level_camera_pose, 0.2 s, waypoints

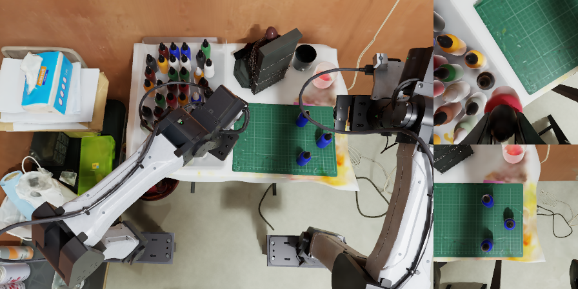R 291 592 260, 2 89 46, 100 0 -3, 98. L 6 710 251, 23 92 32, 82 -1 -57, 19. Camera 897, 0 95 31, 100 0 0
R573648315502589546600500497098 L502677313523592532582499443019

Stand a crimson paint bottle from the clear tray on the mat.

L512681313526592531576500435000
